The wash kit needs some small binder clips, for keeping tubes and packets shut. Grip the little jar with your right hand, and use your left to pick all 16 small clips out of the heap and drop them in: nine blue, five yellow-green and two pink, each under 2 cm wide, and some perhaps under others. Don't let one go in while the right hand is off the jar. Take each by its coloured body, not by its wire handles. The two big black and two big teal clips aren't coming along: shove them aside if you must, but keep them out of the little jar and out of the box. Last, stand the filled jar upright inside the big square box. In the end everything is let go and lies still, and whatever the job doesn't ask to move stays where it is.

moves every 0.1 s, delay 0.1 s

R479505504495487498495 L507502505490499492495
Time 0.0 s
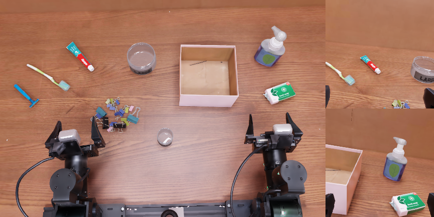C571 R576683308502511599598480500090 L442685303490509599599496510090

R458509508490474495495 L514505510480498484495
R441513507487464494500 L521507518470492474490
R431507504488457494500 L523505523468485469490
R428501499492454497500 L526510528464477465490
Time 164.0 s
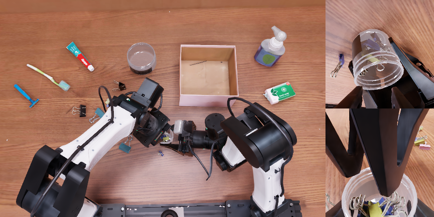C571 R501721301406531514515500599050 L505712294543590494562475574026

hold
hold
hold
L488496508503505503500
L475492516506510507500
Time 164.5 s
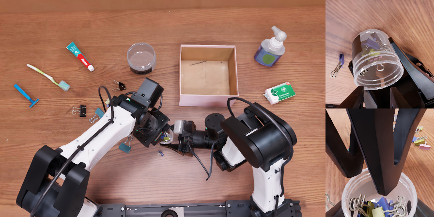C571 R501721301406531514515500599050 L504712293542591492563477574026

L457485535512518511500
L445479553517524512500
L431480562519530515500
L423483564518535517500
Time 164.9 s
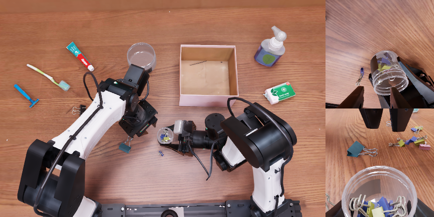C571 R501721301406531514515500599050 L487707304530595491575482564026

L422488561517537519500
L423491558515538519500
L434495547511535519500
L444497539508532518500
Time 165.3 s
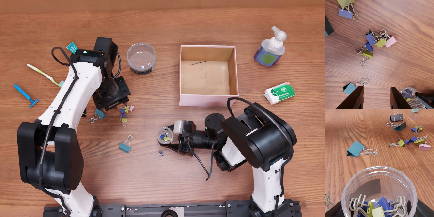C571 R501721301406531514515500599050 L463705321513599496592489537026

L464513524506523513500
L479528515505515509500
L488530507502509505500
L490528499499505504500
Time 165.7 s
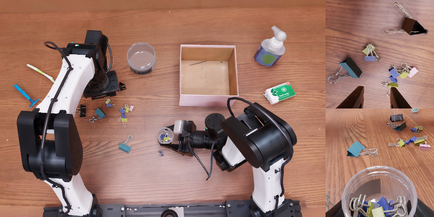C571 R501721301406531514515500599050 L456713327504600499598496519026

L492515500500503503500
L492506501501502503500
L492501503501502503500
L492501503501502503500
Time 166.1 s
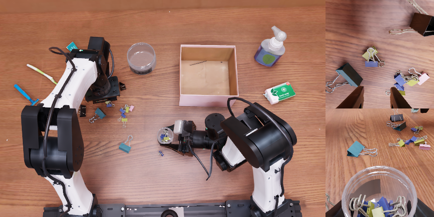C571 R501721301406531514515500599050 L456716326504600498598497518026

L493501504501502503500
L493501504501501503500
L494500503
L495499503
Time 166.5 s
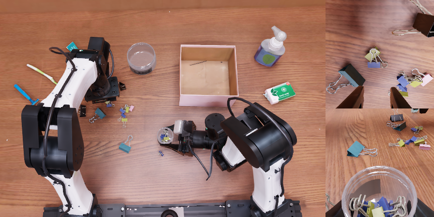C571 R501721301406531514515500599050 L454716326502600498598499517026

L497499503
L499499502
L501499502
L501499502
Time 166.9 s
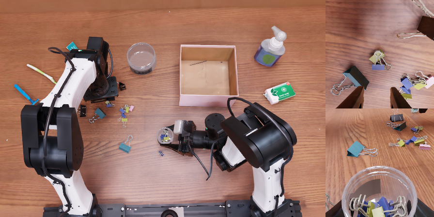C571 R501721301406531514515500599050 L453716327501600498599500517026

L501499501
L501499502
hold
L501499502
L501499501
L501498501
L501498501
L501509500501501499500
L502520499
L501531493
L501538486495501500500
L501533485494501500500
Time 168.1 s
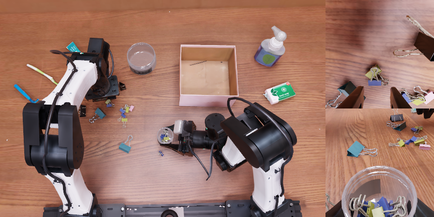C571 R501721301406531514515500599050 L454723330501600503599498517026

L501525486495501500500
L500516489496501500500
L500512489496501500500
L500509489496501500500
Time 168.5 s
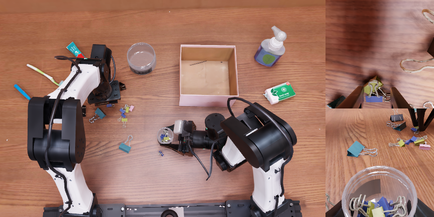C571 R501721301406531514515500599050 L454727329501600502599499517026

L500509489497501500500
L500509489497501500500
L500509488496501500500
L500508488496501500500
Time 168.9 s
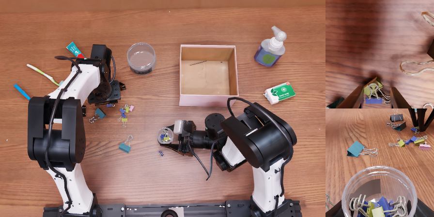C571 R501721301406531514515500599050 L454727330501600503599499517026

L500508488496501500500
L500508488496500500495
L500508488496500499495
L500508488496500499490
L501508488496500499490
